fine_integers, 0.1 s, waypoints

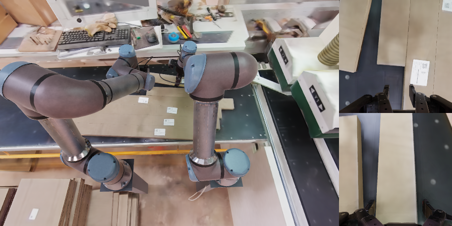R 606 -67 11, 5 20 -98, 97 -22 1, 87. L 504 185 70, 0 0 -100, -100 2 0, 41. Camera -154 -8 975, 47 0 -88, -3 -100 -2
60569,-6720,1127,-23514,-18757,-2473,8736,50421,18528,7015,-21958,22443,56,4052

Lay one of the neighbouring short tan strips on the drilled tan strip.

60387,-6707,976,-23432,-18709,-2433,5460,48238,19378,7500,-21997,22391,18,7739
